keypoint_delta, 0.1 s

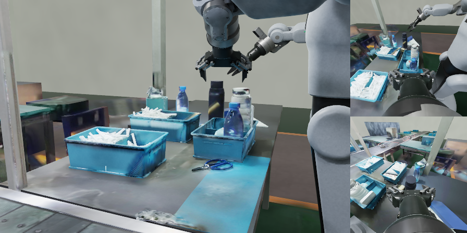R 255 101 1496, -77 64 -3, -4 0 100, 102. L 138 78 897, 16 64 75, 98 1 -22, 100. Camera 352, 0 20 98, 100 0 0

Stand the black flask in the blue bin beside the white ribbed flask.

R498498504501500500500500500 L500500500495500501504500499
